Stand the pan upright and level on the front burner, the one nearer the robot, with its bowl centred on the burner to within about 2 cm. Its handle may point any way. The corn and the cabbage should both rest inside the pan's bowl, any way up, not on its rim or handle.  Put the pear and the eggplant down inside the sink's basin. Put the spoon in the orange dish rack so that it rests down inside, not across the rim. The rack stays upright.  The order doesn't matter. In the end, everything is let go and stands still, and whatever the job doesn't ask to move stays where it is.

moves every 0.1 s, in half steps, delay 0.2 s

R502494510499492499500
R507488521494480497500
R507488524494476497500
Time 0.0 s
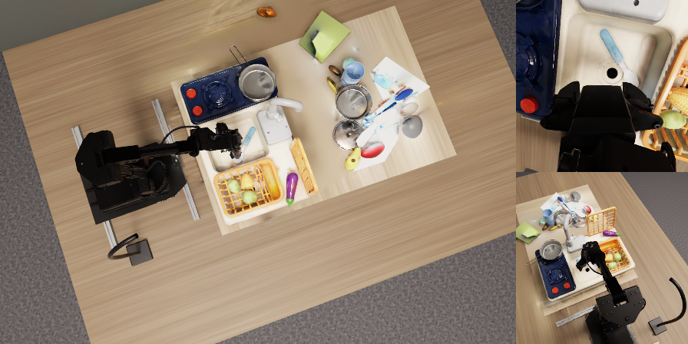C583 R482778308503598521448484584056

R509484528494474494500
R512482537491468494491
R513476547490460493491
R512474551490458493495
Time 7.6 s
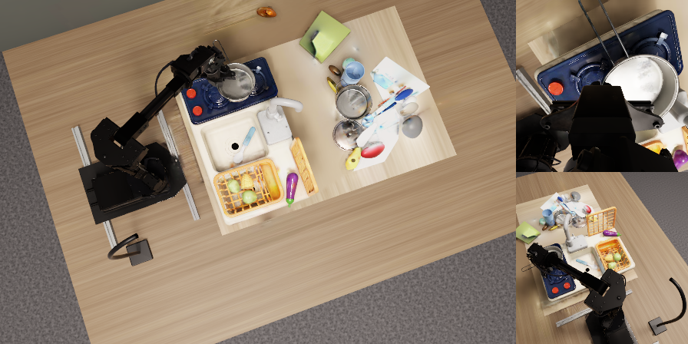C583 R473765342508600500401508511003

R465520496
R480528495500502500500
R486532494
R490522496
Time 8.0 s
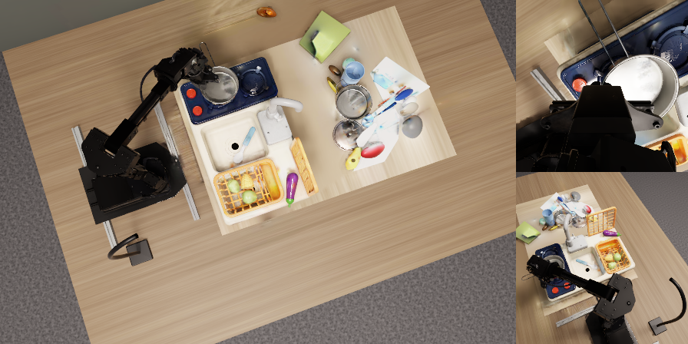C583 R465767341508600499401508514003

R494518497497502500500
R497522497
R499524499
R499524499496500501500
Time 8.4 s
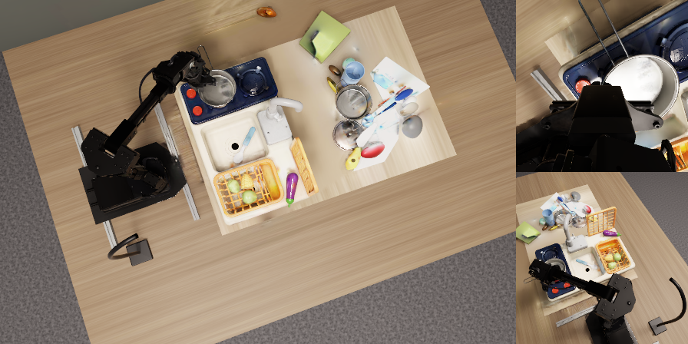C583 R464770341508600499402508515003

R499520499
R499518499
R499522496
R499518496
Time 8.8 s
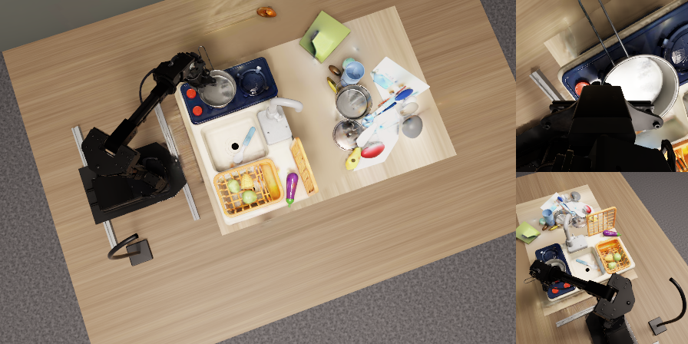C583 R464771341508600499402508515003

R497514497
R499512499
R499512499
R499512499
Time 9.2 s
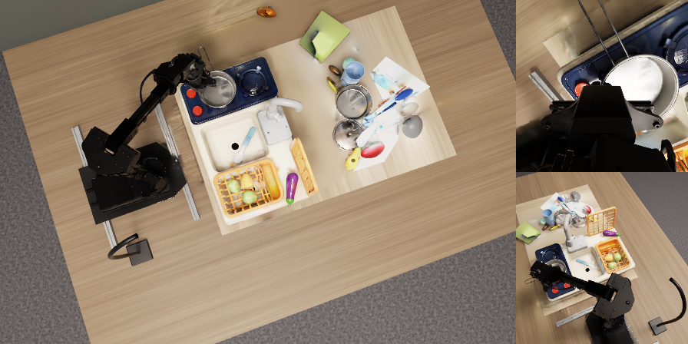C583 R464772341508600499401508515003

R499512499
R500510497
R500504497
hold
hold
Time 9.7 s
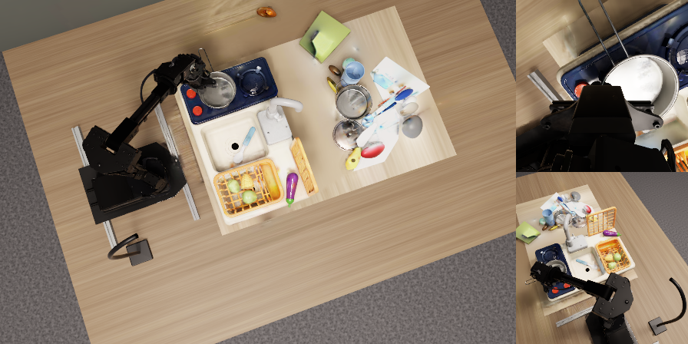C583 R464773341508600498401508515003

R500500500500500500519
R500498500500500500519
R500470503503500500512
R501442504506498500500
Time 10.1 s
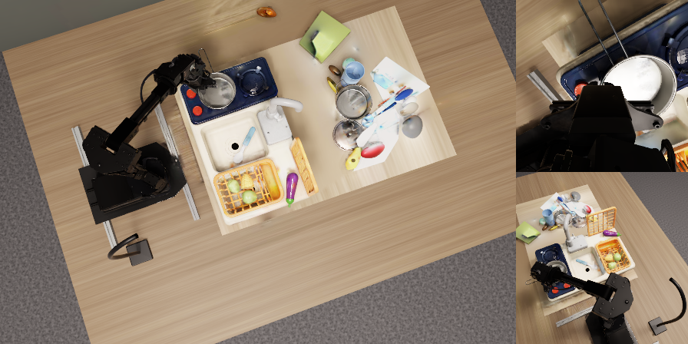C583 R464773341508600498401508515020

R514436474504494501500
R529430450506494500500
R533462435503494503508
R529494436503492503508
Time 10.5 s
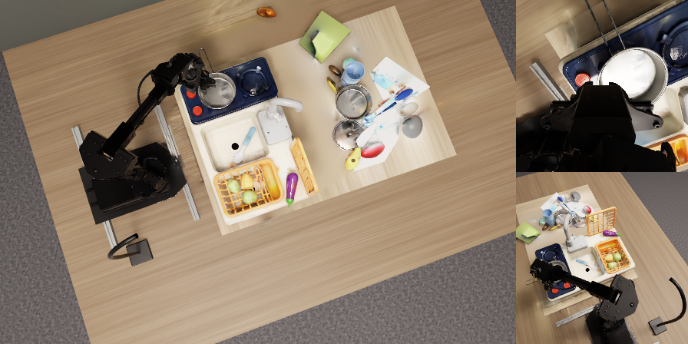C583 R465767337508600497401508510021

R523510433501492504500
R523512430500490506500
R526508433503490503500
R525506437503492503500
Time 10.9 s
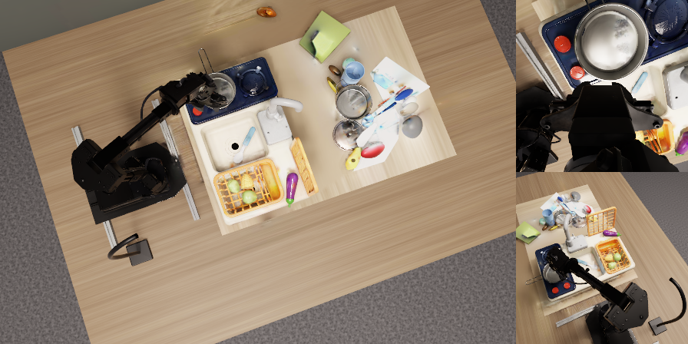C583 R471764324506600498400506501028

R526506436503492503508
R529506436503490503508
R525506437503494503500
R529508439503494500500
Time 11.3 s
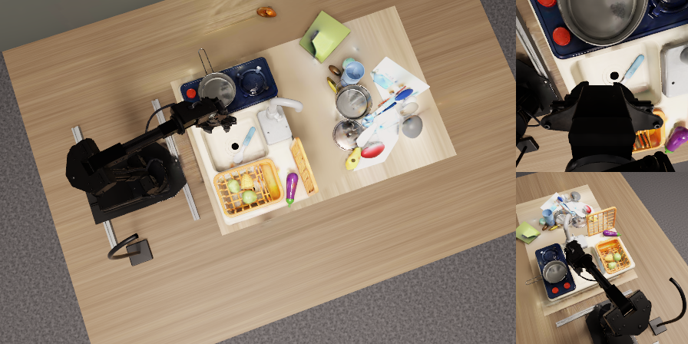C583 R478766310504600499401504489036

R533508440503490500500
R535508439503492503500
R532508436501492504500
R530510435501492504500
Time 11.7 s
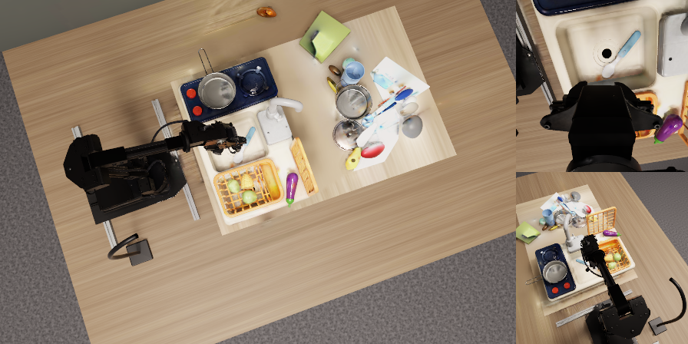C583 R483768297504600500402504480036

R529510436503492503500
R533506437503492500508
R529504445501492499508
R525504452500494500500
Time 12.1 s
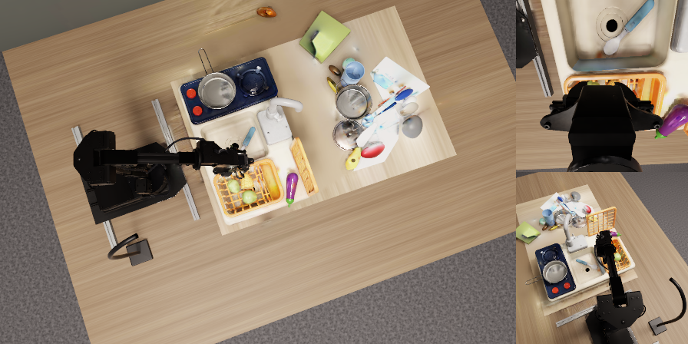C583 R487771286500600499404500472038

R521502462500496500500
R517500472
R514500477503496500500
R511500477501492501500
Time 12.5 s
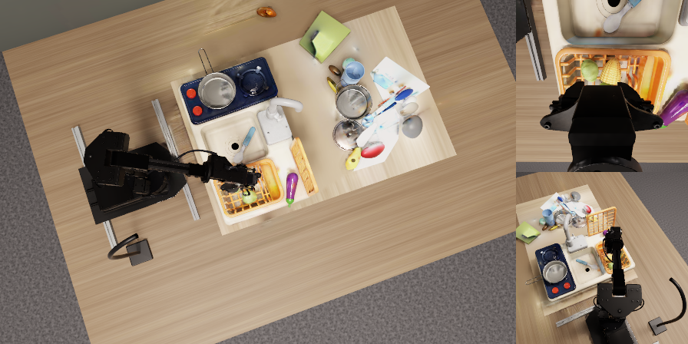C583 R491772277499600500406499467043

R510498479
R508500483501496501500
R507498484
R507498482501496501500
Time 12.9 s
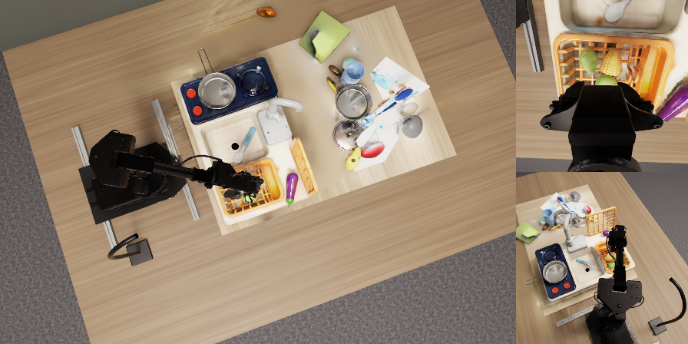C583 R493773274499600500408499462043

R507498482500496503500
R506498486
R504498493
R503496494
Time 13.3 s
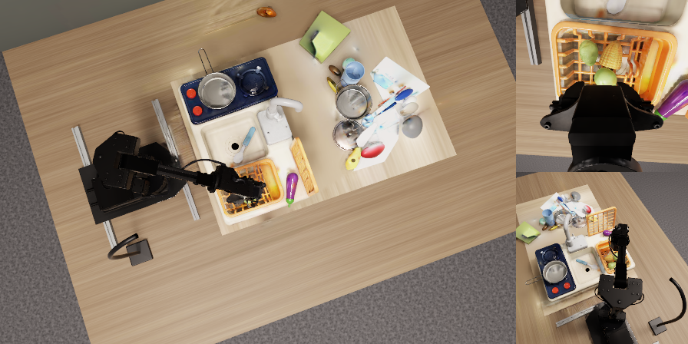C583 R494773272498600500408498460043

R503496494
R501496496
R503496494
R501498496
hold
